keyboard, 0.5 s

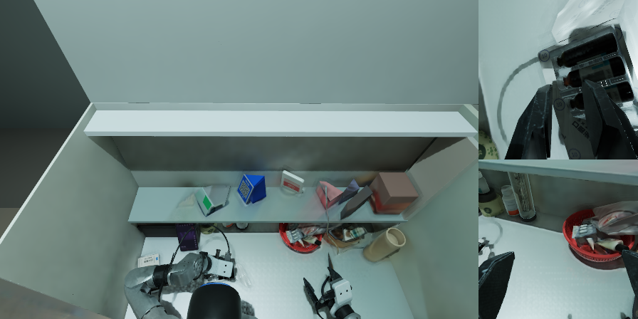R 250 790 209, -35 29 89, 94 4 35, 82. L -52 943 287, 50 83 23, -19 36 -91, 20. Camera 990, 1 76 65, 100 -1 0

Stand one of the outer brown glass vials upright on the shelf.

L> d7 s6 e17 j11 x1
